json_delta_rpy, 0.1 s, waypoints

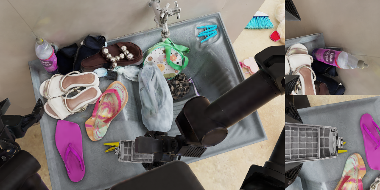R 197 -24 66, 12 45 -89, 95 -31 -3, 80. L 481 322 149, 78 -24 -58, -29 -96 1, 103. Camera 152 -2 1010, 26 -7 -96, -28 -96 0

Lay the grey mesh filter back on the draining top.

{"right": {"position": {"x": -6.0, "y": 42.7, "z": -0.9}, "rotation": {"roll": 2.1, "pitch": -1.3, "yaw": 8.8}, "grip": 0.48}}
